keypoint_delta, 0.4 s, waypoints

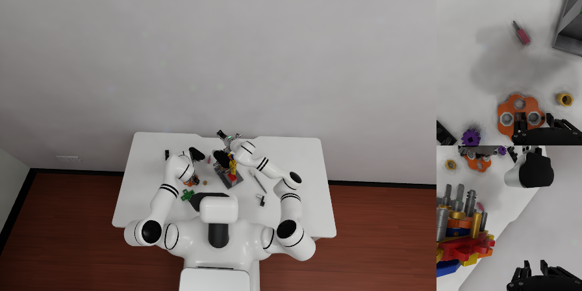R -7 1111 701, -31 69 66, -58 -69 44, 23. L -162 1354 553, 4 100 6, 79 0 -62, 41. Camera 1373, -1 87 50, 100 2 0

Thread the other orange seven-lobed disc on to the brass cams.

R500499501503505496497499500 L500501500468500527533500476
